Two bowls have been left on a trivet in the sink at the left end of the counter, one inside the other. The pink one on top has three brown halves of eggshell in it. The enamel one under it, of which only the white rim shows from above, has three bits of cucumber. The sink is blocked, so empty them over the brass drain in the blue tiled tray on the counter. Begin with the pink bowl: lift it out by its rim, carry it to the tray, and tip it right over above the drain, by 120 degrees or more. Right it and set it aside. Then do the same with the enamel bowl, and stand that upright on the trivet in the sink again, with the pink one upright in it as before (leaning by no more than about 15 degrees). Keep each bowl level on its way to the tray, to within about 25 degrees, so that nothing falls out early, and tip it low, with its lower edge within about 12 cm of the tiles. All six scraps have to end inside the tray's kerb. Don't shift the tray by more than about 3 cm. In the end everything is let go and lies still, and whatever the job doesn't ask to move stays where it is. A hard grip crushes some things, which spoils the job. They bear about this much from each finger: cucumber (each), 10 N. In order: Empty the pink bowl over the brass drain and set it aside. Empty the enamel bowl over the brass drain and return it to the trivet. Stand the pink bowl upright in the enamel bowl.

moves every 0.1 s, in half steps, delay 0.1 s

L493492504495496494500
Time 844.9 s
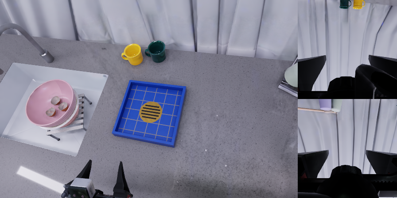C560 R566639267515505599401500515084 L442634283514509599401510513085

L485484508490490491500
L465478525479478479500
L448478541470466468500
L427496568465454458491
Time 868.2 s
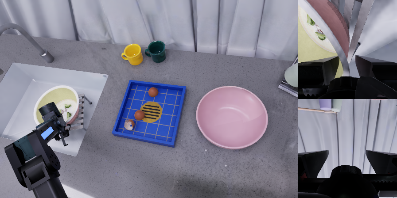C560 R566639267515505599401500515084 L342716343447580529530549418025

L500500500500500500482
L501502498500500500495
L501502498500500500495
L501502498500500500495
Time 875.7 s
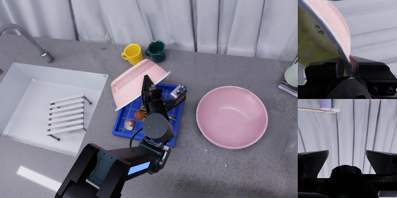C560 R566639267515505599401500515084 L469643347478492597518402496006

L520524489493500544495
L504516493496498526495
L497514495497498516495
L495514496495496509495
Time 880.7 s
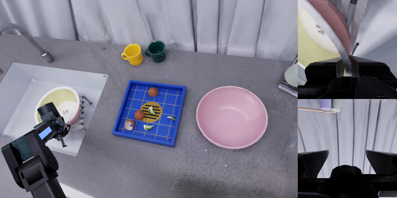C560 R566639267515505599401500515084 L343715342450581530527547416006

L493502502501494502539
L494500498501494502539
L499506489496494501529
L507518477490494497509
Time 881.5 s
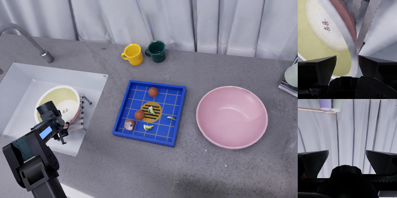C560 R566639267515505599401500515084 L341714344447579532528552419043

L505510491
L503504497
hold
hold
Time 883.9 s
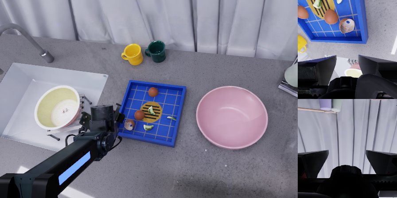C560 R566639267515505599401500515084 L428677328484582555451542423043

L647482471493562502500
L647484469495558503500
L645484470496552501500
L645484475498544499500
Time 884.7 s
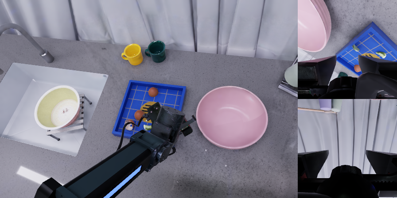C560 R566639267515505599401500515084 L486674318515585550414537464043

L575506487
L548504493
L531500495
L513498500
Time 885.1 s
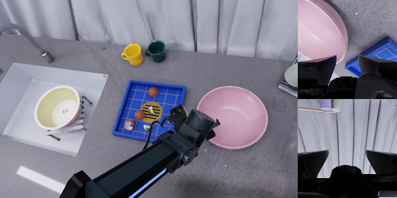C560 R566639267515505599401500515084 L500676316516586549413536466043

L504496501
L499496502
L501494502
L501494502
L499494502
L499496502
L499496502
hold
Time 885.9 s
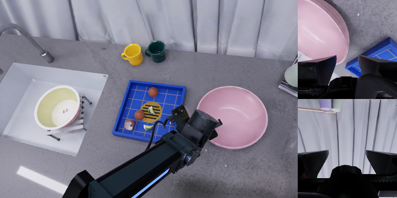C560 R566639267515505599401500515084 L501676316516586549413536466043

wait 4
L504514507
L506530516
L510554530
L515566540
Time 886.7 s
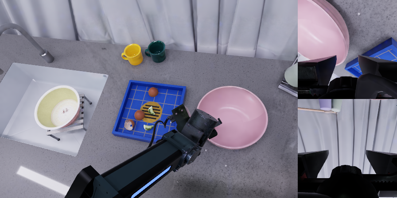C560 R566639267515505599401500515084 L501679318516586549414536465043

L516566538
L515558534
L513540525502502499487
L509526517502502499487
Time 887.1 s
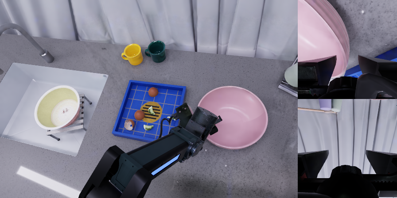C560 R566639267515505599401500515084 L503691325516586549414536465041

L505512510500502500492
L503506505
L502504499
L501506496
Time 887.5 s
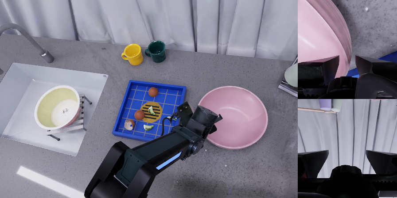C560 R566639267515505599401500515084 L503693327516585550414537465031

L501506496
L501504498
L502502499
hold
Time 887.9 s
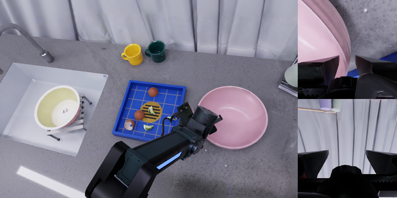C560 R566639267515505599401500515084 L504694326516585549413536465031

hold
L500500500500500500469
L500500500500500500469
L500500500500500500483
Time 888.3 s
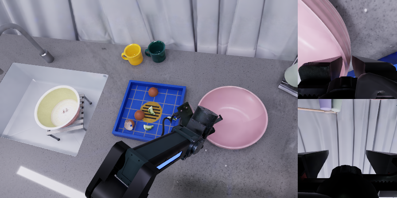C560 R566639267515505599401500515084 L504694326516585549413536465013

L500500500500500500492
L500500500500500500492
L500500500500500500492
L502490501
L503482503
L506456508
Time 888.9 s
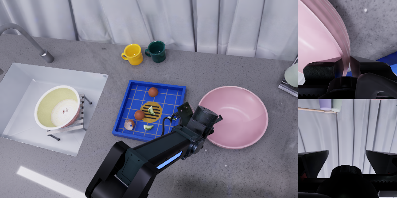C560 R566639267515505599401500515084 L504694326516586549413536465009

L509434513
L492404514503496497492
L476378518508494494492
L429390514508488494492
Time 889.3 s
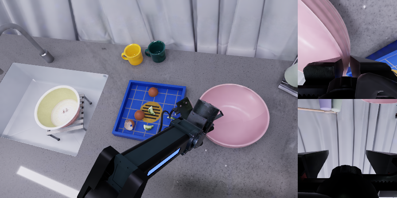C560 R566639267515505599401500515084 L502683326514587547412533465009

L390414511506482495492
L364454509503474497492
L359478510503470497492
L362486513506466495492
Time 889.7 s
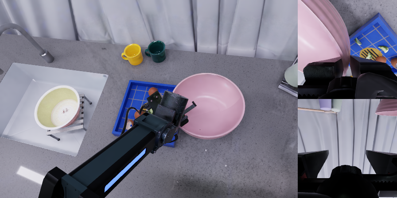C560 R566639267515505599401500515084 L479671326508587549418533454009

L365484518508462494492
L365482520510458495492
L363484519510454495492
L359484518509450497492
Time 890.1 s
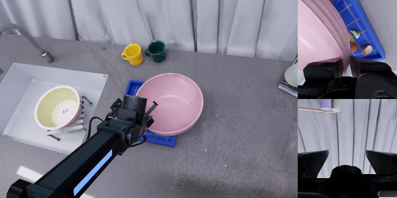C560 R566639267515505599401500515084 L451671326495588548431532435009

L356486520511446499492
L354486519511444499492
L352488520511442499492
L352488527511442499492
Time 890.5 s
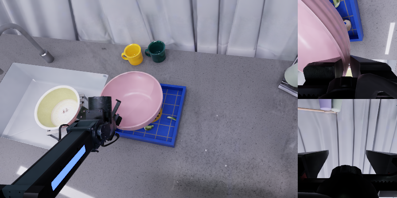C560 R566639267515505599401500515084 L422672327480587544456532416009

L351484530510440501492
L352484533508442502492
L352486533508442502492
L352490535508446502492
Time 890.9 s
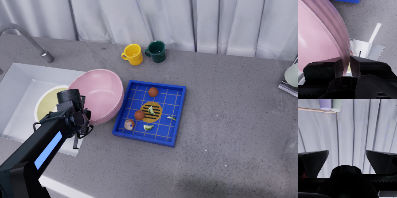C560 R566639267515505599401500515084 L393672330465587535489533406009

L349490536508450502492
L351492537507456504492
L351496537505458504492
L367520533505466506492
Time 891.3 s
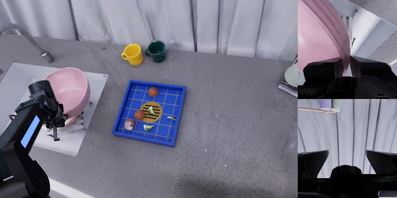C560 R566639267515505599401500515084 L365674336456587524516534407009

L381542527503472505492
L417566519503482503492
L446578513503488503492
L471570512505494504492
